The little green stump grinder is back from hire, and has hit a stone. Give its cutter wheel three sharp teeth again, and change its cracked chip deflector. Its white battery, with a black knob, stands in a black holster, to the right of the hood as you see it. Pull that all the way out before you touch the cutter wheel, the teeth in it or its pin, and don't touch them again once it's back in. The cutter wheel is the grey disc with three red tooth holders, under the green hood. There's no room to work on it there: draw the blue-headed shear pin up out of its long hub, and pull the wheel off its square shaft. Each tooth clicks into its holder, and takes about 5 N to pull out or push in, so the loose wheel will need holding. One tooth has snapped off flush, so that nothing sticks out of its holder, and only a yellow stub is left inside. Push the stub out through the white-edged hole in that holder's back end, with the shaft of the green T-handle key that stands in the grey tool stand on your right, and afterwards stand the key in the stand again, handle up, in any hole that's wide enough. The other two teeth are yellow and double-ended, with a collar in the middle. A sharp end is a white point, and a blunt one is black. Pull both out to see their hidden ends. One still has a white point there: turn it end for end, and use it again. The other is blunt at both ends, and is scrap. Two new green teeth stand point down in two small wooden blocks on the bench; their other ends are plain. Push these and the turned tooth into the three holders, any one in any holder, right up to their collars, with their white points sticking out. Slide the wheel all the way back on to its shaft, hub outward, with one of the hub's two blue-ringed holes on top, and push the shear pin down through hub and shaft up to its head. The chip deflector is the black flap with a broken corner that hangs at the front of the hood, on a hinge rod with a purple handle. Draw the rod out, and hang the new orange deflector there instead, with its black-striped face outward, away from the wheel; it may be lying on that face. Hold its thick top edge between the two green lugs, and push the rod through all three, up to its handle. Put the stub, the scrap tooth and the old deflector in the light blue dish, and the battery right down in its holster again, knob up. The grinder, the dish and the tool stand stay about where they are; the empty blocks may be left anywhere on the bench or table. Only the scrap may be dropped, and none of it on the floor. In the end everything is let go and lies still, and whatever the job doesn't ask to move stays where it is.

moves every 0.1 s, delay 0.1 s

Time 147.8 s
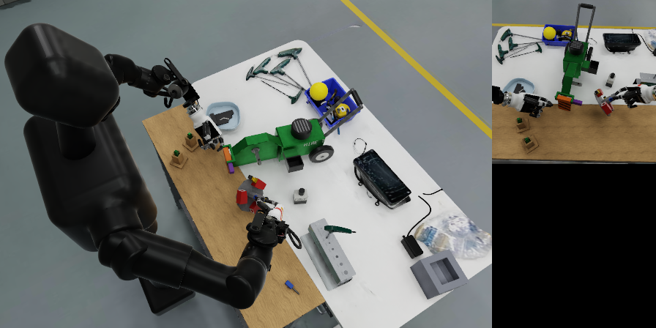C560 R510790381456528585575563518023e497706293 L472793432540491409555582516018e397725464

R496498496498487486490
R496499497498488486490
R494500497497488486490
R494499498497487486490
R494500499498487486490
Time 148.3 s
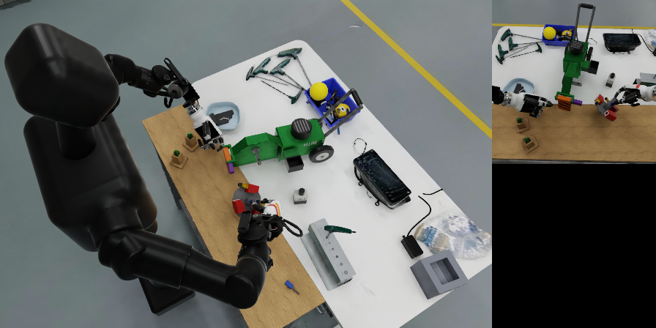C560 R506790379447543573583546532023e498704293 L472793432540491409555582516018e397725464

R494501500498487485490
R491502501497487486490
R491502502497487486490
R491502502498487486490
R491503502498487486490e501500506
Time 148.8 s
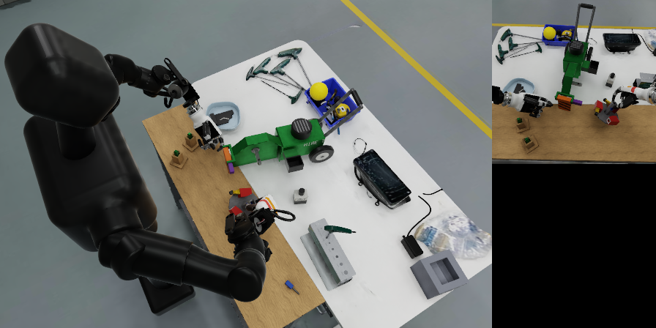C560 R502792378445561557582526551023e499701296 L472793432540491409555582516018e397725464

R490504503497487486490
R489505503497488486490
R488505504497487486490
R488505506497487486490
R488506507497487486490
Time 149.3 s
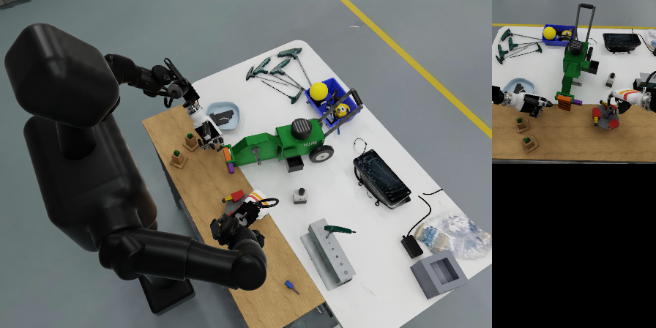C560 R497794379452578541573509568024e500701301 L472793432540491409555582516018e397725464

R488507508498488488490e500507514
R492505505499492492490e499507507
R496507502499497497490
R499508501
R500509500500499498490
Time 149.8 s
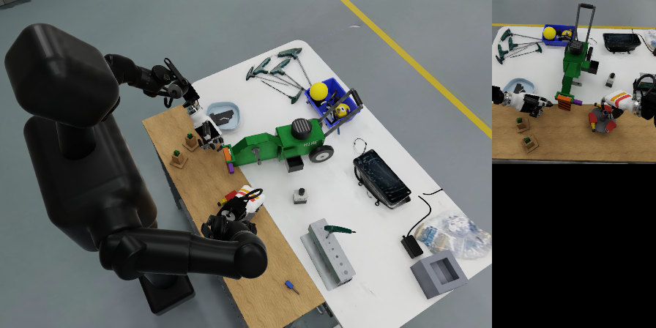C560 R492798382459585532563501578024e500704307 L472793432540491409555582516018e397725464

R501508500
R501508500499499498490
R501508501e498510497
R501507501500499499490e498511495
R502504499
